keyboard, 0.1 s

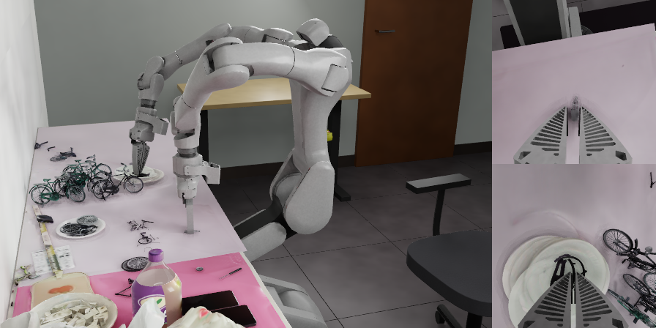R -405 775 2045, -16 93 -33, -45 -36 -82, 4. L -171 801 1625, 0 100 0, 11 0 -99, 21. Base. Camera 816, 0 34 94, 100 0 0

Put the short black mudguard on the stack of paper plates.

R> f1 x4 L> f1 s1
